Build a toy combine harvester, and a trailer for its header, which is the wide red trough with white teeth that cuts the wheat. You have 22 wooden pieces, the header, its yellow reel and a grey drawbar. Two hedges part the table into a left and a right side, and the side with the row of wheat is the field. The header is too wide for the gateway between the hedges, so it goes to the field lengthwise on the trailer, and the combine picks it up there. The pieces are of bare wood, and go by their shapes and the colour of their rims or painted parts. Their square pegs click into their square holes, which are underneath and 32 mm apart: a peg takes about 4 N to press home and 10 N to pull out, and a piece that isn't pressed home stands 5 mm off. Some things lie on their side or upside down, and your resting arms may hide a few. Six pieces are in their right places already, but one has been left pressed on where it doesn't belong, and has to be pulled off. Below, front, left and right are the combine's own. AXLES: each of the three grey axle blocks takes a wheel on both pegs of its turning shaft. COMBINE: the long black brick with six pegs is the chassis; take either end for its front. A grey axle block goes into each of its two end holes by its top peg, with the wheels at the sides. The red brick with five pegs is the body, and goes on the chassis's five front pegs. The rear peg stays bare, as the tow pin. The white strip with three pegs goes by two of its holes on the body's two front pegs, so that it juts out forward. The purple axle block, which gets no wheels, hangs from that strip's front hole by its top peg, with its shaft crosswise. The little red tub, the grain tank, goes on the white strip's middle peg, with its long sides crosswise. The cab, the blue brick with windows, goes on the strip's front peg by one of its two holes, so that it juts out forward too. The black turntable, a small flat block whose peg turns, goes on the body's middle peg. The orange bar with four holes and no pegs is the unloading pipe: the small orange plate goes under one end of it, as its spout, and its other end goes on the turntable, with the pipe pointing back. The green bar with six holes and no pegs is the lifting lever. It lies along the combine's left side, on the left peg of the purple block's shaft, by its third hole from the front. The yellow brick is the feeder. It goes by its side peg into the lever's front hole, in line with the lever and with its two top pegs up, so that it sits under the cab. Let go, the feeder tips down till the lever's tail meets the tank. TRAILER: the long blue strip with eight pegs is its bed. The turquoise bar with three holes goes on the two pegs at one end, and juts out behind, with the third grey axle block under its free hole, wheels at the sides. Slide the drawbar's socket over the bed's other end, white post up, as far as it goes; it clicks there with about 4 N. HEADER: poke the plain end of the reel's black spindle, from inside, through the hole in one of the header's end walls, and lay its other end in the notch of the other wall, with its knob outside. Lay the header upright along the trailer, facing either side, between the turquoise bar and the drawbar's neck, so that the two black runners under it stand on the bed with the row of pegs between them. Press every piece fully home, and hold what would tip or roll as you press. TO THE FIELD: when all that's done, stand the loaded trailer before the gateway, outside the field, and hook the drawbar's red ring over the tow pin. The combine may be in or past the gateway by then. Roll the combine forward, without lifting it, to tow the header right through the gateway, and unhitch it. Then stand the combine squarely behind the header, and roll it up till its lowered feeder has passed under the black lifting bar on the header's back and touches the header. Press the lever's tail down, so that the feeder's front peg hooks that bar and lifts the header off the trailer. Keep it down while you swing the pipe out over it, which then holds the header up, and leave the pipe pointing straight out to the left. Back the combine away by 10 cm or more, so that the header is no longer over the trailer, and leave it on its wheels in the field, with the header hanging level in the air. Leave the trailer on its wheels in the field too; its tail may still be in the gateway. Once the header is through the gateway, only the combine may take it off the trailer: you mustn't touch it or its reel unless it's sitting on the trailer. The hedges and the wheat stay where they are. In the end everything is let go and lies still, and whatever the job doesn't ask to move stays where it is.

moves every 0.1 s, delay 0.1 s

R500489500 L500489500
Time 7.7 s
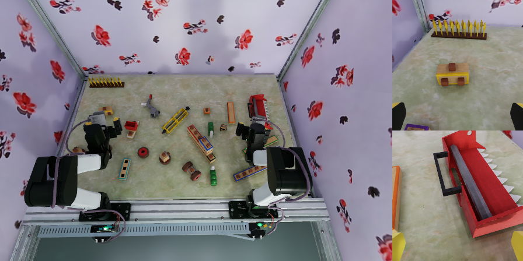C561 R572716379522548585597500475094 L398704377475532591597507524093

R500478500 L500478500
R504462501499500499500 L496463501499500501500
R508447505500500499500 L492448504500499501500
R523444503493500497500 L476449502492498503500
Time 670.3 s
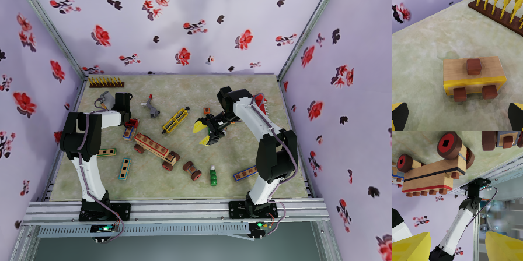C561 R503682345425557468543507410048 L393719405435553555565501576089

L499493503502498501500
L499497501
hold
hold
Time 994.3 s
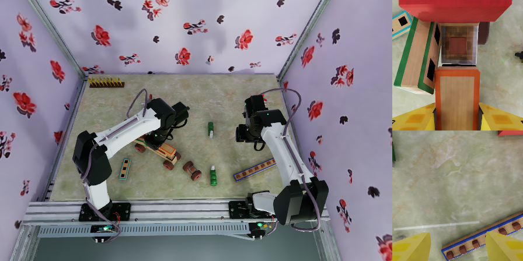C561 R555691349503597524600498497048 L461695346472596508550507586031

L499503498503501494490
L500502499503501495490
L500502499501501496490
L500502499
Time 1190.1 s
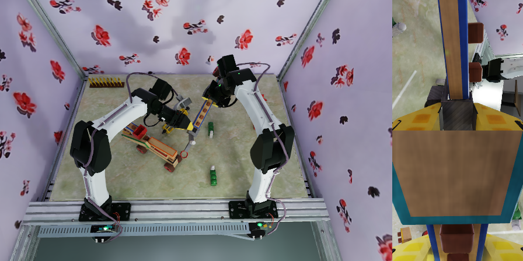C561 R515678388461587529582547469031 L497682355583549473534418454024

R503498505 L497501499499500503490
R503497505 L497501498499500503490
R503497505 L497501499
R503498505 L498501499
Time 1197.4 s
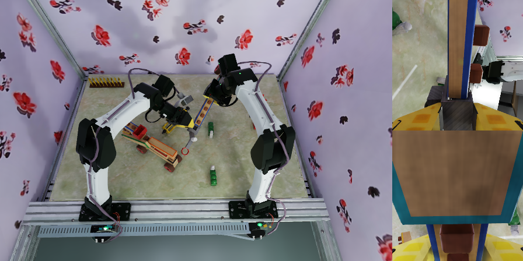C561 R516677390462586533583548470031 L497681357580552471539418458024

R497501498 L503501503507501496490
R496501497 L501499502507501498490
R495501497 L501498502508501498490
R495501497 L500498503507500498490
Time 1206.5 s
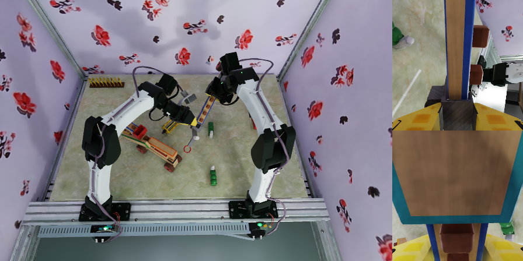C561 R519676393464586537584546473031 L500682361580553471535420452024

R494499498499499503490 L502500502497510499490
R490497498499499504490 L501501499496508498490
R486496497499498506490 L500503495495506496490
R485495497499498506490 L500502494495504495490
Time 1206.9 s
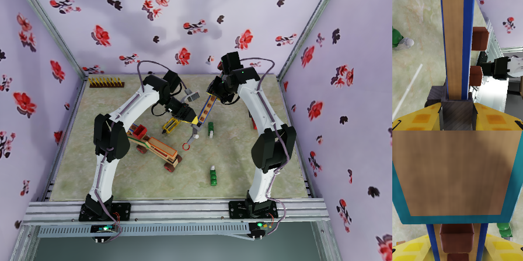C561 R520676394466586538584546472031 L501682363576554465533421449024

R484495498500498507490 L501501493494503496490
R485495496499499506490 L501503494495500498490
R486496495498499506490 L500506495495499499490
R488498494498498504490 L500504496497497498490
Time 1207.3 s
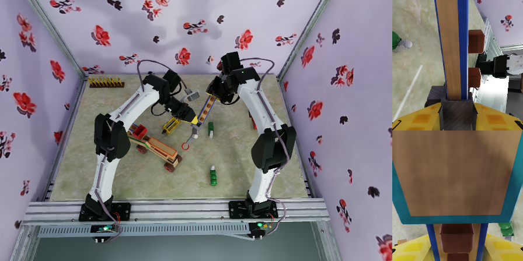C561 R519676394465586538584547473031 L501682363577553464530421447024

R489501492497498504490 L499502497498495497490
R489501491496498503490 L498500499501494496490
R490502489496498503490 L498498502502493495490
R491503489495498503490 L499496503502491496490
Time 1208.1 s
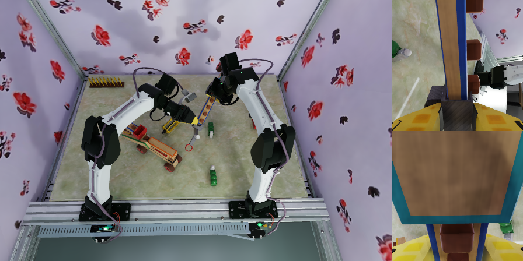C561 R519677393465587535585546472031 L502682363584547473529419449024

R496502494 L499497505501498501490
R497501497499499501490 L498498503500499501490
R498500499500500501490 L498499502499499502490
L498499502
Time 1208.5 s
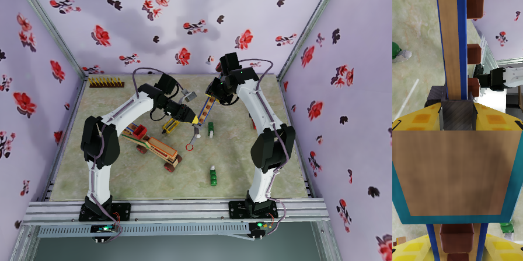C561 R519677393464586535584546473031 L502682363584547474529419449024

L499500502
L499500502
L499500502
L500500503
L499500503
L499500503
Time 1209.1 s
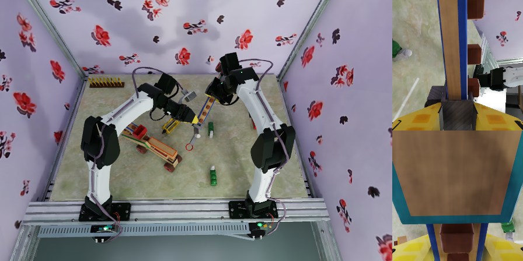C561 R518677393464586535584547472031 L502681363584548474530419450024

L500500502
L500500502
L500500503
L500500503
L500500503
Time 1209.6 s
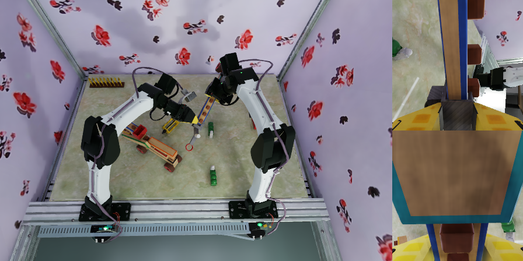C561 R518677392464586535584547472031 L502682363584548474531419450024

L500499503
L500498503
L500499503
R500499498 L502498504
R500500497499499499490 L503498506500500500490
R498502493497498500490 L506493514501499499490
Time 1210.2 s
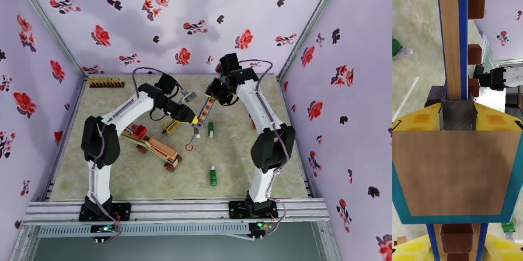C561 R518678392464586535584547472031 L502682363584548473531419451024

R495504488495497500490 L508489520503498498490
R492506481492496501490 L507486522507498496490
R489509473488494502490 L506483522510498494490
R487511468486493502490 L506481523512498492490
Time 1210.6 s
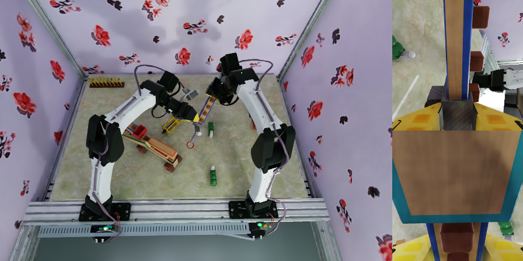C561 R519678393465586536584546472031 L503682365583549473533418452024

R485513464484492503490 L507480526514497491490
R485513464484492503490 L507480525514497491490
R486513464484492502490 L506480525514497491490
R486513464484492503490 L506480525514497491490
R486513464484492503490 L507480525514498491490
R489509473488494502490 L506485520511498493490
R491507480491495502490 L505488515507498495490
R492505483493495501490 L504489513506498495490
R494503487495496501490 L504491510504499496490
R495501491496497501490 L503493507502499497490
R496500494498497501490 L503495505501499498490
R497499496499498500490 L502496504500499498490
R497498497 L502496503
R497499497 L501497501
R497499497 L500498498
R497498496 L498499496
R497498497 L498500495
R497498496 L497499495
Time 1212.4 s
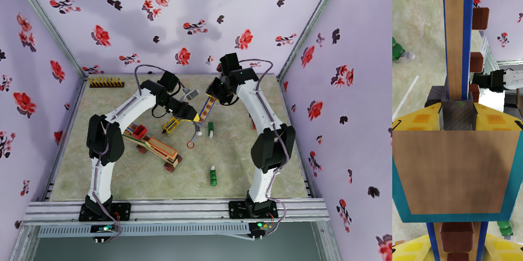C561 R519678393466587537585545471031 L503682365583548473532418452024

R496498497499498502490 L497498495
R496497497499498502490 L497498495
R496497497499498502490 L496498495
R496497497499498502490 L496498495
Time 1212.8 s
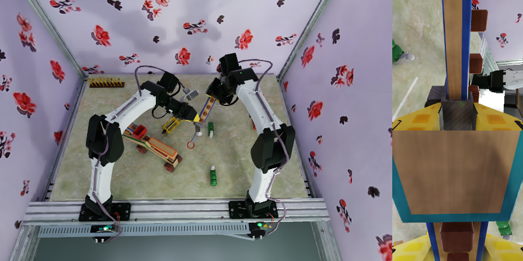C561 R519678393467587537585545471031 L503682366584547473531418452024

R496497497499498502490 L496498495
R496497497499498502490 L496498495
R496497497499498502490 L496498495
R496497497499498502490 L496498495
R496497498499498502490 L496498495
R497497498500498502490 L497498496
R499496500 L498499498
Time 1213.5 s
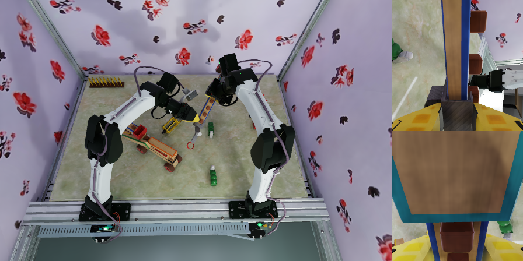C561 R519678392466587535585545472031 L503682365584547473531418452024

R500497501
R501497502
R501496502
R501497502
R501497502
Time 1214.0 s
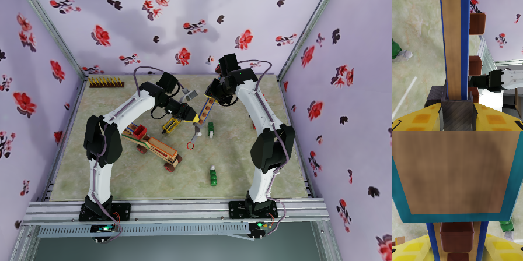C561 R518678392465587534584545472031 L503681364584547473531418453024

R501496502
R501497503
R498501495498498501490 L502496508503499499490
R495504487494497501490 L505491517507499496490
R492508478490495502490 L506486523512497494490
R489512469486494502490 L507481529516495492490
R488514464483493503490 L507479531517496492490
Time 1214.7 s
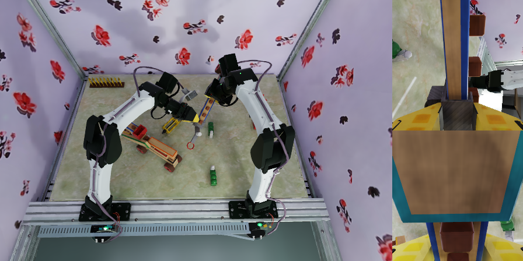C561 R518678392464587534584546472031 L503681365584547474531417453024

R487516459481492503490 L506477533517497492490
R487515459481492503490 L506477533518499492490
R487515459481492503490 L506477532519501492490
R487516459481493502490 L507478533521501491490
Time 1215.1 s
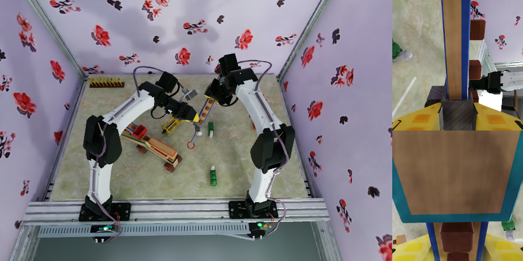C561 R517678392463587534584546472031 L503681365584548474532418454024

R489518459481493501490 L508481532523500489490
R493515470486494500490 L508488524516500491490
R496512479490496500490 L507493518511500493490
R498510484492497500490 L507495515508500494490
R500507489495498499490 L506498511506500496490
R501505494497498499490 L505500508504500496490
R503504497498499499490 L505502506502501497490
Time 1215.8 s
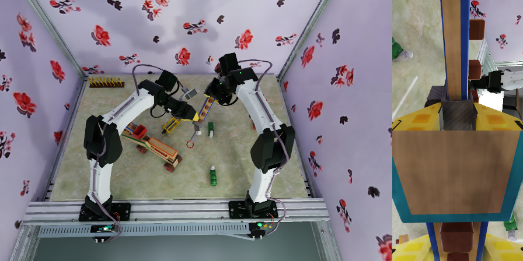C561 R517677392463586534584547472031 L502680365584548474533418453024

R503502500500500499490 L505503504501501498490
R504501502501500499490 L504503502500501499490
R504500503 L503504502
R504501502 L502504499
R504500502 L501505497
R504500502 L500506494
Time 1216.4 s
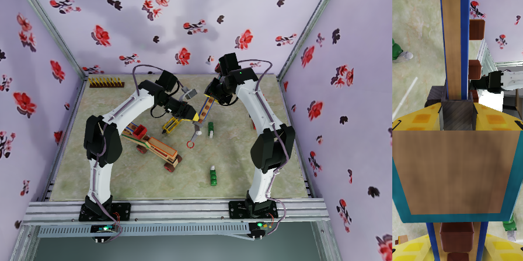C561 R517677392463586535584547472031 L503680365584548474532418452024

R504500503 L499506494
R504500504 L499506496
R505499505 L500506498
R506499506 L500506498
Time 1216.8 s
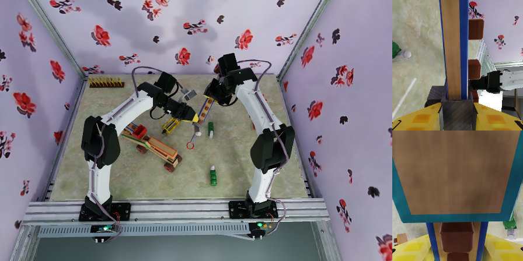C561 R517677391463587534584546473031 L502680364585547474531417453024

R506499506 L500506498
R506499506 L500506498
R506499506 L500506499
R506499506 L500506499
R506499506 L499506499
R506499505 L500506499
R505499505 L500506498
R505499505 L500505498
R505499505 L499506499
R505500505 L499506499
R505499505 L500504500
R505499505 L502502502
R505500505 L502500504500500500490
R505499505 L503498505
R505500505 L503498505500500500518
R505500505 L504498505500500500518
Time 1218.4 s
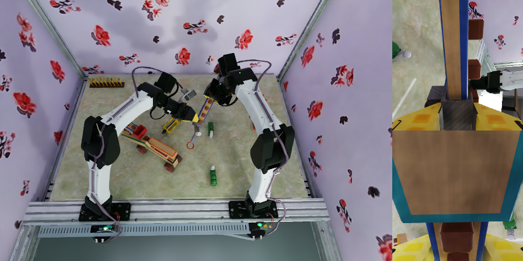C561 R517677391463587533584546473031 L502680364585546475531417453025

R505500505 L504498505500500500515
R509499511504503497490 L501504500496500502500
R511498514506503496490 L498509496493500504500
R511498515506504496490 L498509495492500504500
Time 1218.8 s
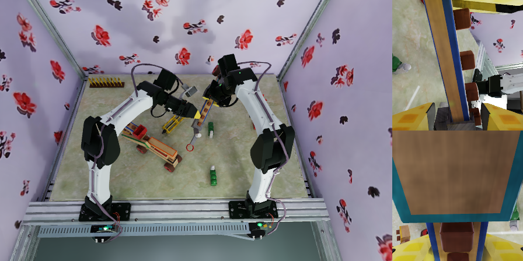C561 R515678388460587529583548472031 L504677367587545478528420447040

R511498515506504496490 L492507496492500504500
R511498515506503496490 L486504498492500504500
R511498515506504496490 L482501499492501505500
R510498515506504496490 L478499499491500505500
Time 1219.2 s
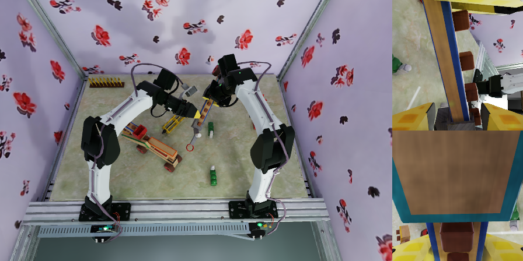C561 R515678388460587529583548472031 L503677367587545478528421446040

R511498515506504496490 L479502497490501505500
R511498515506504496490 L481510493487501506500
R511498515506503496490 L484510491487502505500
R511498515506504496490 L486510491487501505500
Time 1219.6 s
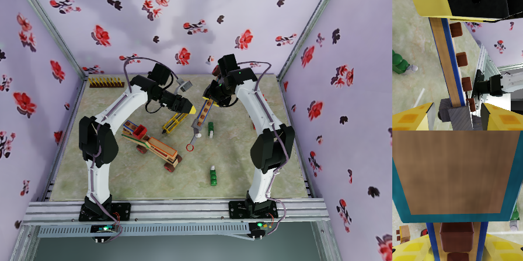C561 R515678388460587528583548472031 L499673370587546481528422443040

R511498515506504496490 L486511492486501505500
R510498515506503496490 L486510493486501504500
R510498515506503496490 L487509493487501504500
R511498515506504496490 L489512492486501504500
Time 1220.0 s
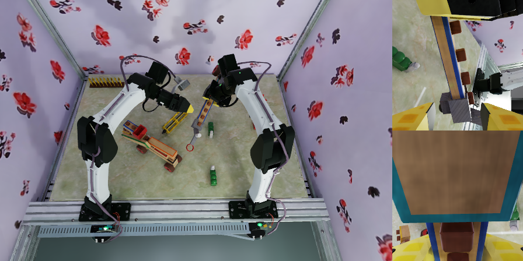C561 R515678388460587528583548472031 L496671370587546481529423443040

R511498515506504496490 L492515491485501504500
R511498515506503496490 L494514491486501504500
R511498515506503496490 L494514491486501503500
R511498515506504496490 L495514491486501503500
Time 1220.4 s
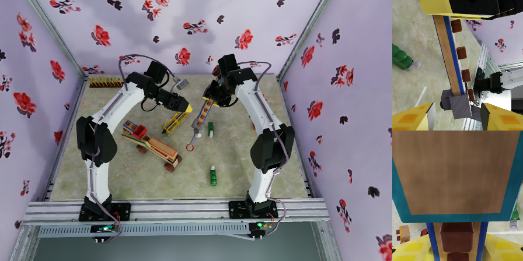C561 R515678388460587528583548472031 L495671370586547481529423443040

R510498515506503496490 L495514492486501503500
R510498515506503496490 L495514492486501503500
R511498515506504496490 L495514492486501503500
R511498515506504496490 L495514492486501503500
R511498515506504496490 L495514491486501503500
R511498515506504496490 L495514492487501504500
R511498515506504496490 L495512492488501504500
R509498514506503496490 L495508492490501503500
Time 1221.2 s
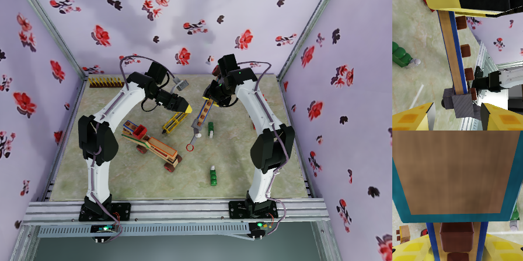C561 R516678388460587529584547472031 L495673370586546479529421446040

R507498513506502497490 L495507491491500503500
R505497512506502498490 L495508491491500503500
R504497511505501498490 L495508491490500503500
R504498510505501499490 L495508491490500503500
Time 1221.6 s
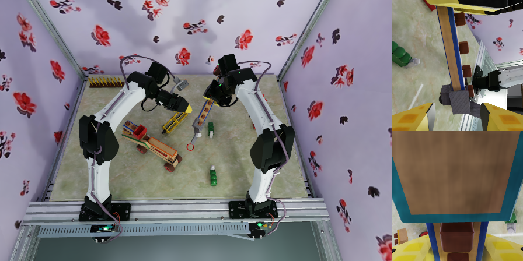C561 R516678389462587530584546472031 L495672370586546478528421446040

R504498509504501499490 L495508491491500503500
R503498509504501499490 L495508492491500504500
R504498509504501499490 L495508492491500504500
R504498509504501499490 L495508492491500504500
R503498509504501499490 L495508492491500503500
R503498509504501499490 L495508492491500503500
R504498509504501499490 L496508493492500503500
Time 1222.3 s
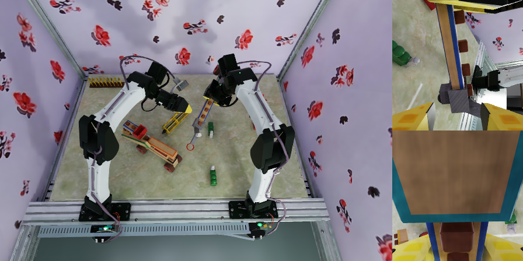C561 R516678389462587530584546472031 L495672370586546478528421446040

R503498509504501499490 L496508493492500503500
R503498509504501499490 L497508493492500503500
R503498509504501499490 L497508493492500503500
R504498509504501499490 L497508493492500503500
R504498509504501499490 L497508493492500503500
R503498508504501499490 L497507493492500503500
R503498507503501499490 L497507494493500503500
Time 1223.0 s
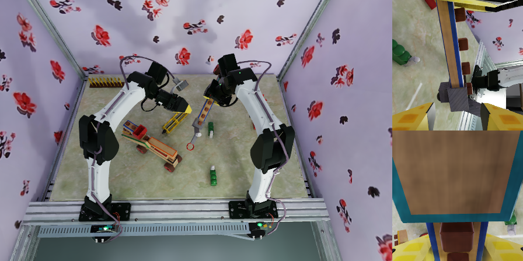C561 R516678390462587531584546472031 L495673370586546477529420447040

R503498507503501499490 L498505495495500502500
R503498507503501499490 L498502496496500501500
R503498506503501499490 L498501497497500501500
R503498506503501499490 L498501497497500501500
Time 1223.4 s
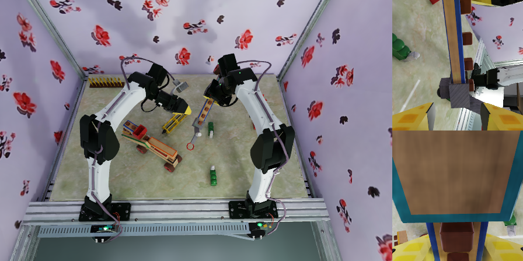C561 R517678390463587532584546472031 L494674369585546476530419450040

R502498506503501500490 L499501497
R502498506 L499501498
R502498506 L499501498
R502499506 L499501498
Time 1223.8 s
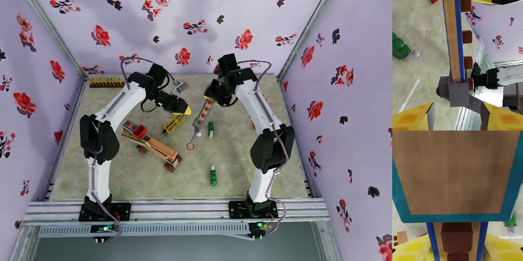C561 R517678390463587532584546472031 L494674369585546476530419450040

R503499506 L499501498
R503499505 L499501498
R503500504 L499501498
R503500503 L499501498
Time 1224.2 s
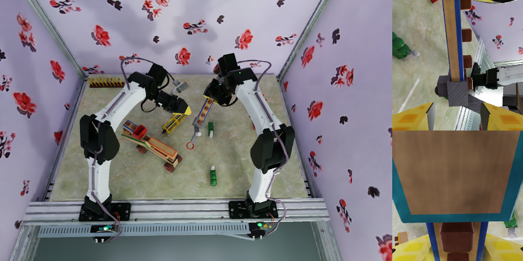C561 R517677391463587533584547473031 L494674369585547475530419451040

R503500503
R516499500498505499490 L490492499501497504500
R529499497495510498490 L480483499503494509500
R541505492492515497490 L469481498505491513500
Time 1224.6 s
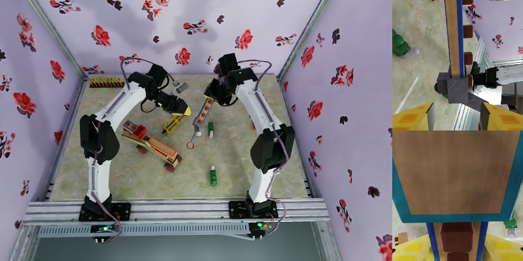C561 R518677391463587533584547472031 L493674368584547475532418452040

R546510486489518497490 L462478497508489516500
R541512481488516497490 L462477493509490516500
R540513474488516497490 L461480490509490517500
R540511472488516498490 L459487488508489519500
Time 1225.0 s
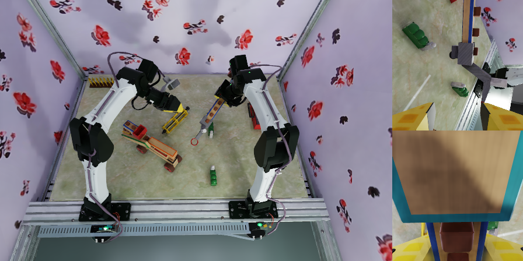C561 R530682391470590531579542455031 L484670369580558485545425451040

R537509471489516498490 L460494489506489519500
R538510471489517498490 L457497488506488519500
R537513468489517497490 L455497488506487520500
R534514467489516497490 L456497488506488519500
